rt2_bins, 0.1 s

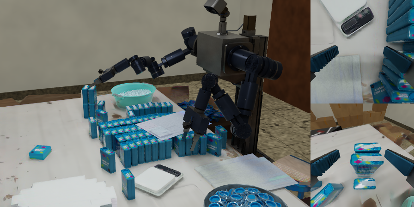R 682 -375 232, 77 -36 -53, -42 -91 0, 91. L 397 420 134, 30 0 -95, -2 -100 0, 91. Camera 1040 1739 864, -32 -88 -34, -94 34 0

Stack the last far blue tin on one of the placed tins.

0 125 135 136 128 128 127 0 128 128 128 128 128 128 2
